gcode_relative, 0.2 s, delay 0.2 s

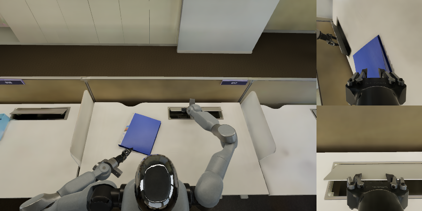R 753 -290 173, 57 -1 -82, -2 -100 0, 71. L 368 168 213, 67 -49 -56, -37 44 -82, 34. Camera -123 13 1502, 57 -3 -82, -2 -100 3

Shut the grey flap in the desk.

T1 G91 G1 X-5.9 Y0.7 Z-14.7 A0.0 B0.1 C0.0 S69.8
T2 G91 G1 X0.0 Y0.0 Z0.0 A0.0 B0.0 C0.0 S34.5
